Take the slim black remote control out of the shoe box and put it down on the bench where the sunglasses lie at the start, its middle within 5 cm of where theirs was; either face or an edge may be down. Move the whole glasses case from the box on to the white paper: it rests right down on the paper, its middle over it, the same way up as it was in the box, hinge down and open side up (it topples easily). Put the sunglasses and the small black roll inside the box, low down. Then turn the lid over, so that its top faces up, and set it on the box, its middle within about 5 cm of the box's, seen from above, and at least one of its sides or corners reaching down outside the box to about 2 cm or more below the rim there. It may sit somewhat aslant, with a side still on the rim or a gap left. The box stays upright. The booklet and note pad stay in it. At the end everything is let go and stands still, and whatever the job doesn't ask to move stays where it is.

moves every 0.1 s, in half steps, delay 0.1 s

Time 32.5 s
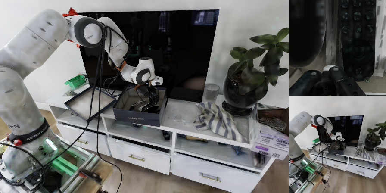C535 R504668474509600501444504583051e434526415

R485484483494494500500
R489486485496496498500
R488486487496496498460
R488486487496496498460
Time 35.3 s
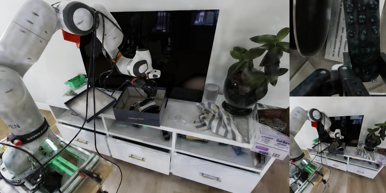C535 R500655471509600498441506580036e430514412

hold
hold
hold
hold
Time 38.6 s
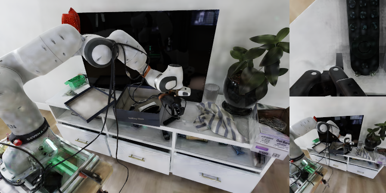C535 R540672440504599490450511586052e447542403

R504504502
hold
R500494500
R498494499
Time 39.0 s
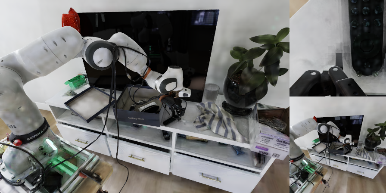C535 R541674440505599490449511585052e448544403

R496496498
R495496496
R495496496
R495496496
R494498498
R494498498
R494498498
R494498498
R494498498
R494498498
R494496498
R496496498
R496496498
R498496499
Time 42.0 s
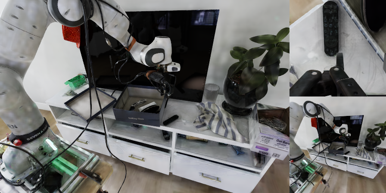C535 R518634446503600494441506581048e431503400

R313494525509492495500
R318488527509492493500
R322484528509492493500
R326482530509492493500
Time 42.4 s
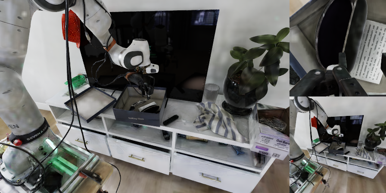C535 R489636450502600497436504576045e419492399

R329482531509492493500
R330482534509492493495
R333484537509492493495
R335484538511492494495
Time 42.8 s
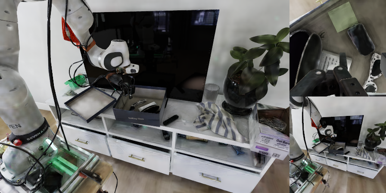C535 R461636454501600500431501573042e408485398

R336484541511492494500
R340496542512492492500
R342508543512492492500
R352542543513492495500
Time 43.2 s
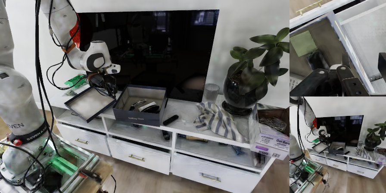C535 R434636458502600502427500568039e398481398

R363572543512492496500
R405598541510496496500
R439618542508498497500
R479620541506500496500
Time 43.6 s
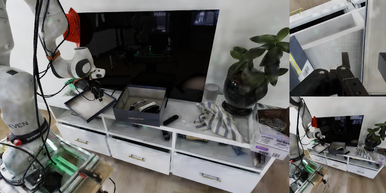C535 R412644460503600506424498565039e393483405

R502614542505500498500
R516582545505502498500
R519552544508502497500
R516528545508502497500
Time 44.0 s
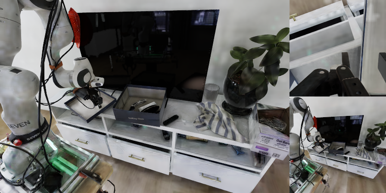C535 R409657460502600505423499564039e393492417

R513514542508502497500
R509510541507502499500
R506510537507502499500
R505510530
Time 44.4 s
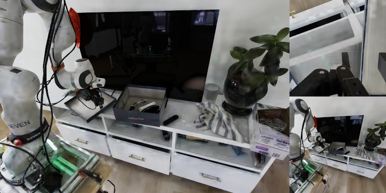C535 R410659462503600506424498564039e394495419

R503512519
R503510510
R501506503
hold
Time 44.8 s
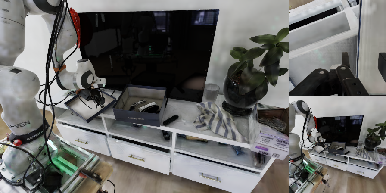C535 R411660465503600508424497565039e394496421

R499496497
R499494497
R499494497
R499494497
R499494497
R499494497
R499494497
R499494497
R501512498
R503532499
R502544501
R502558501
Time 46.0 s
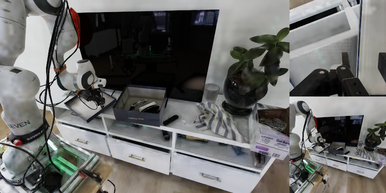C535 R411661465504600509424497565039e395498422

R504564506
R505566509
R506554511
R504540510
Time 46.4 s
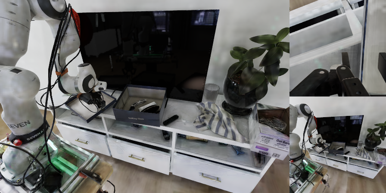C535 R411667465503600508424497565039e396502426

R504528510
R503520508
R503516508501500498461
R502516505501500498461
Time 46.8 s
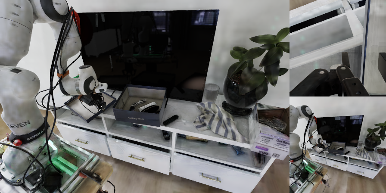C535 R411669465503600508424497564037e396505428

R503516503499502497465
R501514503498502499474
R501508503500500500484
R502504501500500500495
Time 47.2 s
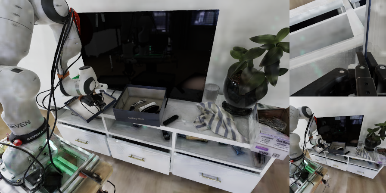C535 R412671466504600508424498565004e395506429

R503496499
R503496499
R503496499
R503496499
R503496499
R503496499
R503496499
R500472489
R498448478
R495428470
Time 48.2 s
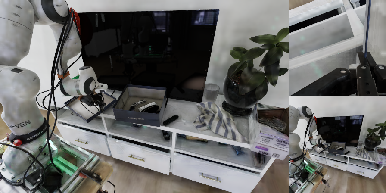C535 R412671466504600508424498565003e395505429

R492410462
R488422467
R488440471
R488460476
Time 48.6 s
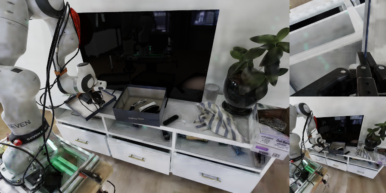C535 R412664464505599510425497566003e394500424

R491474479495496502497
R492480482495496502497
R495482487
R497484492
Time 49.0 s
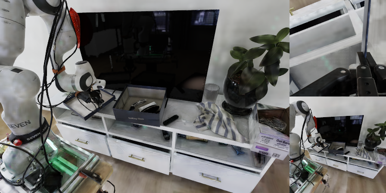C535 R411661462505600509424498565003e394497422

R497490497
R498496499
hold
R499504502
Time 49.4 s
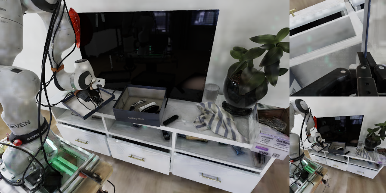C535 R411659461504600508424498565003e393495420

R499506502
R501506503
R501506503
R501506503
R501506503
R501504503
R501504503
R517480507495496491497
R533454509488492482497
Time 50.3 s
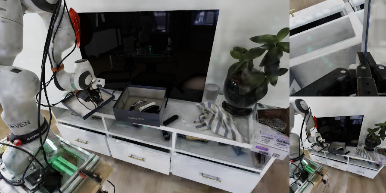C535 R411659461504600508424498564003e393494419

R554414516480488470497
R540414519485490474497
R539388525484486470497
R548376520481486466497
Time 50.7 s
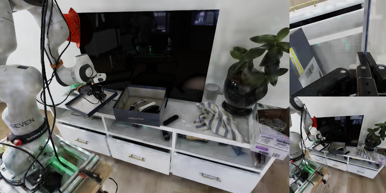C535 R419651462516599499421513559003e382490417

R565360516476486460497
R568354519474488457497
R566354523475488455497
R563362521478490454497
